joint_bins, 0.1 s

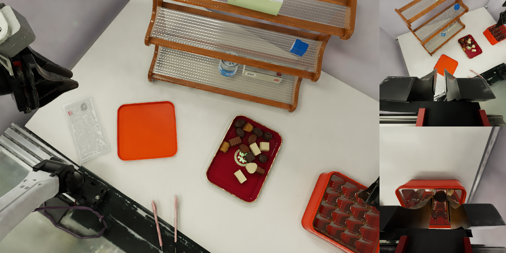R joints -17 116 89 -43 -8 -21, 414 -432 64, 36 2 -93, 5 -100 0, 32. L joints 15 54 88 -71 36 24, 207 283 372, 80 -36 -48, -40 -92 1, 20. Camera 150 -1 762, 24 14 -96, 53 -85 1

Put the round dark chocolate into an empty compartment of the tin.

128 128 127 129 129 128 81 128 128 128 128 128 128 58
